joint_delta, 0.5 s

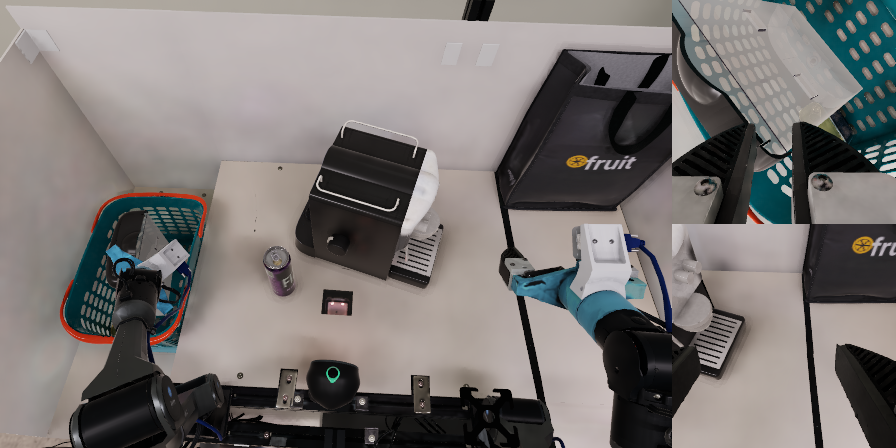R joints -3 41 -68 0 70 -3, 206 -291 493, 79 -2 -62, 1 -100 5, 93. L joints 24 70 -32 30 25 43, 241 464 240, 40 44 -80, -53 -60 -59, 22. Camera -93 28 1072, 51 2 -86, 5 -100 1

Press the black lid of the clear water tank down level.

L658526370068573815514
